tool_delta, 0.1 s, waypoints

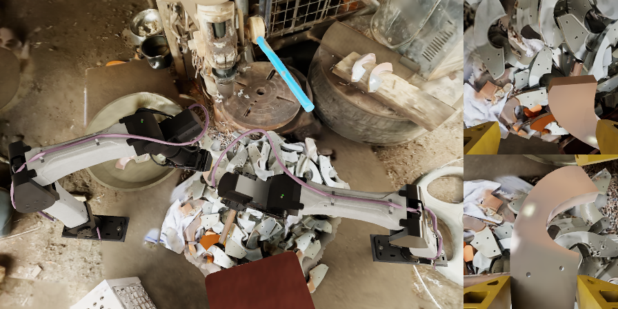R -37 717 206, -47 79 38, 41 -18 89, 40. L -135 712 276, 30 95 3, 93 -28 -23, 62. Camera 1021, -4 92 39, 100 4 0

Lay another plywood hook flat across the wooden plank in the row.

R482510455500504501460 L499474476499500498499
